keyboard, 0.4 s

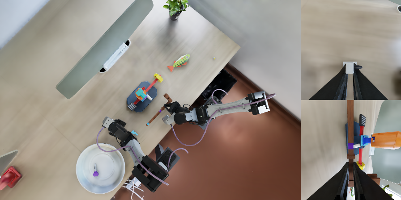R 92 1062 70, -67 66 34, -49 -74 46, 10. L -240 1131 -28, -57 73 38, 53 -2 85, 10. Camera 1176, 0 100 10, 100 0 0

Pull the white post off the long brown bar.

R> x10 L> f5 x4
